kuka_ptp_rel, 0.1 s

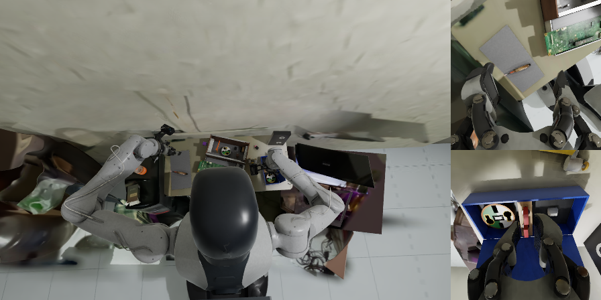R joints -51 -35 37 -102 -46 -53 77, 347 -277 19, 1 1 -100, 100 8 1, 19. L joints -14 -21 17 -103 -12 -2 -55, 433 260 206, 21 -36 -91, -51 -83 21, 77. Camera 70 -22 1280, 31 0 -95, -5 -100 -2

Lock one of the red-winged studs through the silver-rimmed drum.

R: PTP_REL {A1 2.43, A2 0.66, A3 -3.40, A4 0.45, A5 -0.48, A6 0.91, A7 -1.87}
R: GRIP(19.1)
L: GRIP(77.5)
